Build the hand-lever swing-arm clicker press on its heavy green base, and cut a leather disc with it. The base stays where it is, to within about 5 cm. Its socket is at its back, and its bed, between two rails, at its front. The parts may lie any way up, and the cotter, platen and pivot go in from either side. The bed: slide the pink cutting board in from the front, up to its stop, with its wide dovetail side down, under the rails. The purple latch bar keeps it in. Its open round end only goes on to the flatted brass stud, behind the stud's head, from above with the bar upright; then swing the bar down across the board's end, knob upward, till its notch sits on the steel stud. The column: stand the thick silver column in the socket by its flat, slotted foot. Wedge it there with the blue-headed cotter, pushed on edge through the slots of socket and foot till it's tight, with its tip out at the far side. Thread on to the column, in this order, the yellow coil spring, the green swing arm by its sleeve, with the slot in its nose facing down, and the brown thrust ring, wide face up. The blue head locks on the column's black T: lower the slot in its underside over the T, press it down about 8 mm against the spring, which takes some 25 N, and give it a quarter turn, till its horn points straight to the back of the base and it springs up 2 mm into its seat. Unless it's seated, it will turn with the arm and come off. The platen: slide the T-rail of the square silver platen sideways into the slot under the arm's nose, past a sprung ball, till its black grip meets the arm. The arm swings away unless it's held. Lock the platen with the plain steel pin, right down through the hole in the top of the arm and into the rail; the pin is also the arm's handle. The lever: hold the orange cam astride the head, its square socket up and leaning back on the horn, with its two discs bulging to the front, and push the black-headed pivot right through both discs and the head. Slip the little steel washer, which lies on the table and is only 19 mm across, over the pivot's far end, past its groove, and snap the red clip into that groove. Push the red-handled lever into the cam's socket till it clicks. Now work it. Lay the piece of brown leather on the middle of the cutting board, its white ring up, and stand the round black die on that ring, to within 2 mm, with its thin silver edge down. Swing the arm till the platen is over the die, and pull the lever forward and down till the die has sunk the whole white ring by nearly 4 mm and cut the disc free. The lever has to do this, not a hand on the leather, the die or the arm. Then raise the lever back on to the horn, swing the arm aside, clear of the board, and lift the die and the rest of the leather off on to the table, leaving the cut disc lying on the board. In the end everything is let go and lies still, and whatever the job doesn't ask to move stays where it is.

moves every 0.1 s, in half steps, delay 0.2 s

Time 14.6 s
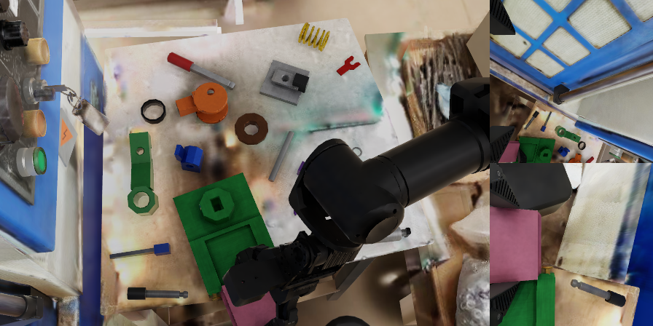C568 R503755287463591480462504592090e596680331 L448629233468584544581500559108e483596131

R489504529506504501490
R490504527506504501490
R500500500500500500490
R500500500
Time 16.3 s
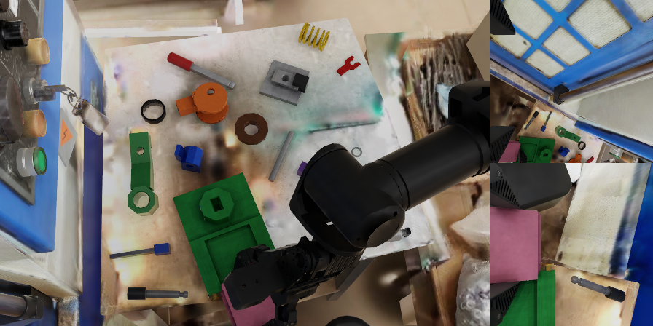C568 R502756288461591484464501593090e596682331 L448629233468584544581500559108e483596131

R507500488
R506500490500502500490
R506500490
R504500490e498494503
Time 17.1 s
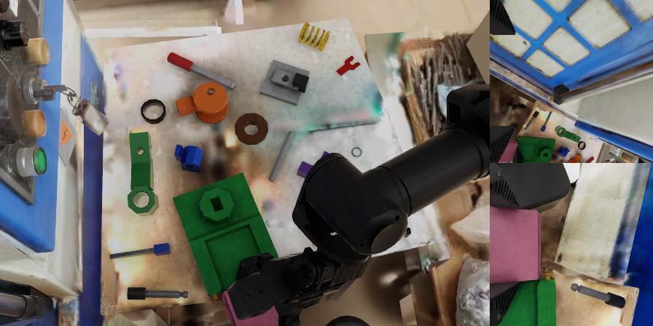C568 R503756285461591484464501593090e596682331 L448629233468584544581500559108e483596131

R501500503
hold
R500498504503500499490
R500498504
R496498507
R493498515
R493498519
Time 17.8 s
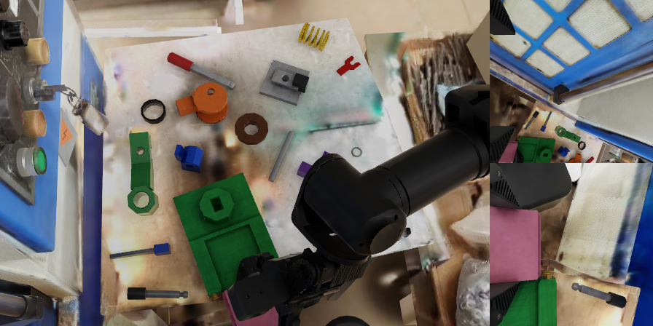C568 R503756285461591485464500593090e596682331 L448629233468584544581500559108e483596131

R494498520
R493500522
R492500524
R495500516
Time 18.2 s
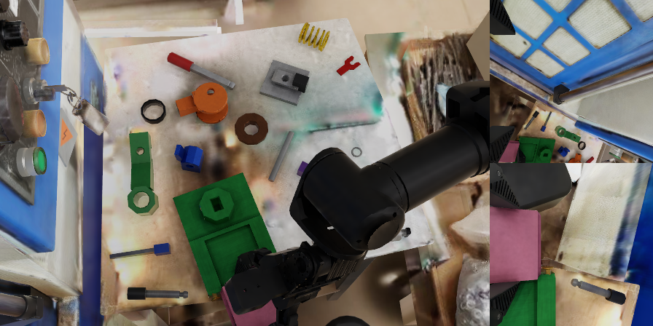C568 R502756288461591485464500593090e596681331 L448629233468584544581500559108e483596131

R493500519
R491500525
R491500525
R491502525
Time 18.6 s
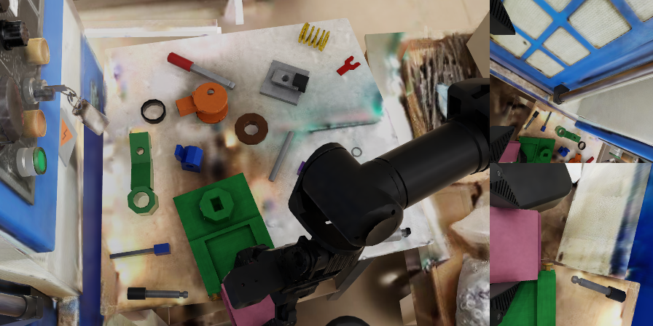C568 R502756288462591483463502593090e596680332 L448629233468584544581500559108e483596131

R491502525505502503490
R491502525505502503490
R491502525506504501490
R490502524506504501490
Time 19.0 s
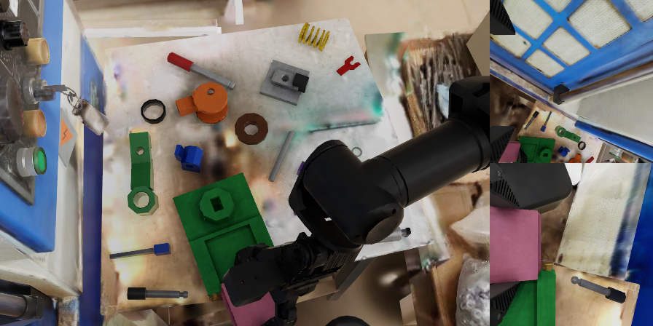C568 R502756288462591482462503592090e596680332 L448629233468584544581500559108e483596131

R490502524506504501490
R490502524505504503490
R490502524505504503490
R491502525505504503490
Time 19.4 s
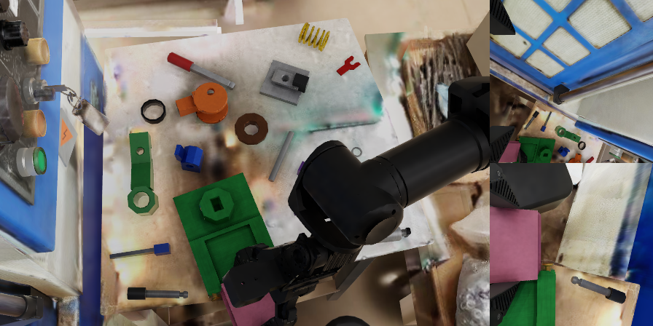C568 R502756288462591482462502592090e596680332 L448629233468584544581500559108e483596131

R490502524506504501490
R490502524506504501490
R491502522505504503490
R491500522505504503490
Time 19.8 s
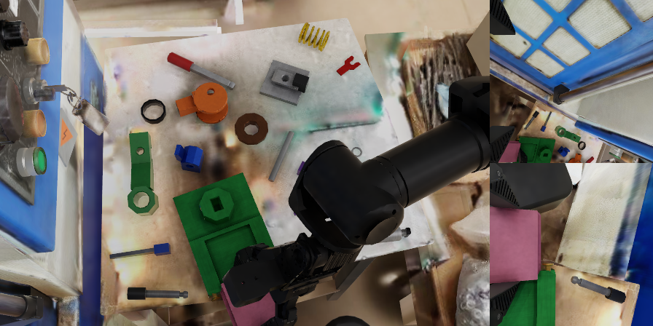C568 R502756288462591482462502592090e596680332 L448629233468584544581500559108e483596131

R492502524505504503490
R492502524506504501490
R491502522506504501490
R491502522
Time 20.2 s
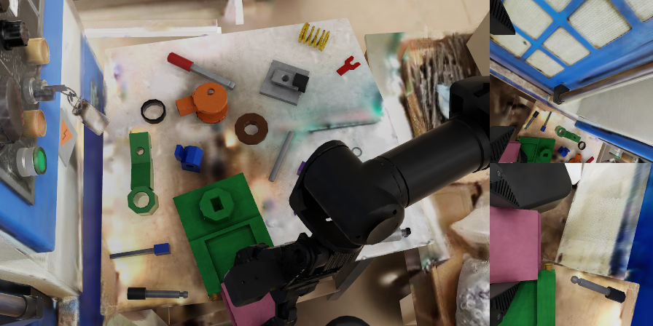C568 R502756288462591483462502593090e596680332 L448629233468584544581500559108e483596131

R497500508
R497500508
R501500498
R505498492
R508498484
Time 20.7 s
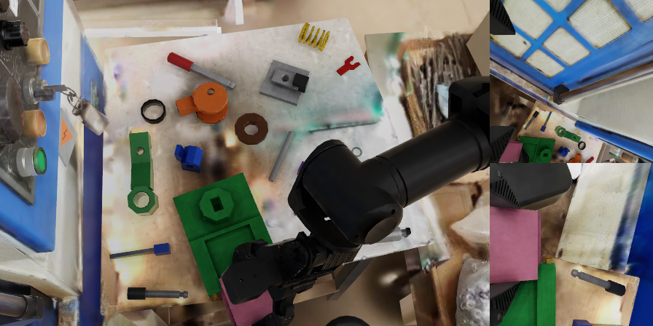C568 R501756290461591485464499593090e596680332 L448629233468584544581500559108e483596131

R508498479
R510498476
R509498478
R511496474494496499490
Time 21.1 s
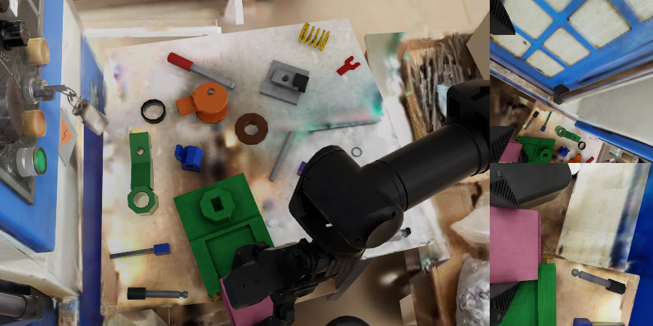C568 R501756290460591488466497594090e596681331 L448629233468584544581500559108e483596131

R512496470494496499490
R514496466494496499490
R512496465494496499490
R511496467494496499490
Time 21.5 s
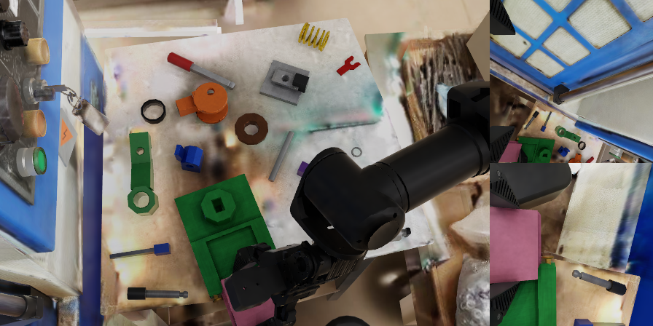C568 R502756289460591488466497594090e596681331 L448629233468584544581500559108e483596131

R509496470494496499490
R508496472494496499490
R508496472494496499490
R508496472494496499490
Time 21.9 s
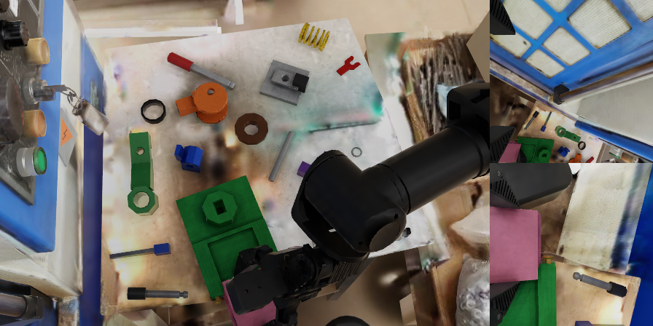C568 R502756289460591489466497594090e596682331 L448629233468584544581500559108e483596131

R508496472494496499490
R508496472494496499490
R508496472494496499490
R508496472494496499490
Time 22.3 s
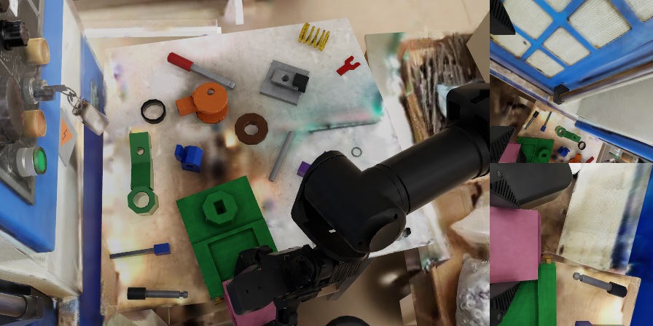C568 R502756289460591489466497594090e596682331 L448629233468584544581500559108e483596131

R508496472494496499490
R507496474494496499490
R507496474494496499490
R507496474494496499490
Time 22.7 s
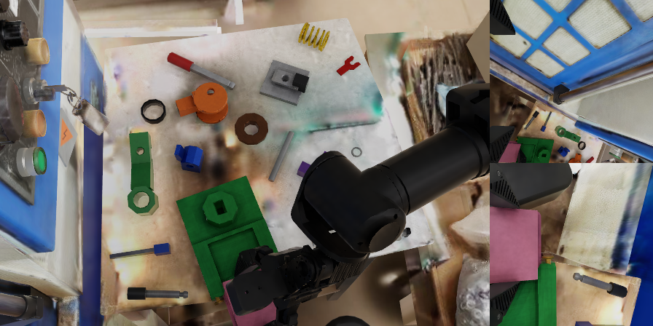C568 R503756289460591489466496594090e596682331 L448629233468584544581500559108e483596131

R508496472494496499490
R509496470494496499490
R509496470494496499490
R510498469494496499490
R513498468495496497490
R514498466493496496490
R510498476492496497490
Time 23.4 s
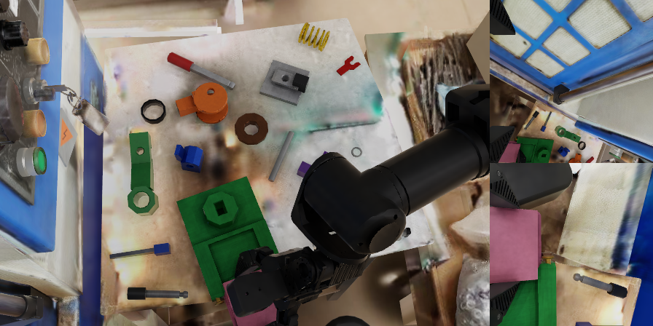C568 R503756288461591490466496594090e596682331 L448629233468584544581500559108e483596131

R505498484494496499490
R504498490494496499490
R498500503e496486510
R496500507
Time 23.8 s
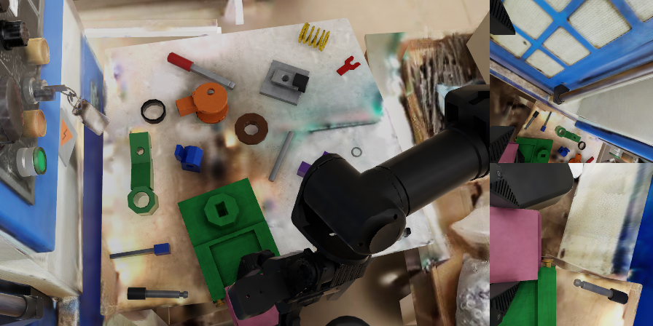C568 R504756287462591487464499593090e595682331 L448629233468584544581500559108e483596131

R494500510
R493500512
R492502516
R489502521
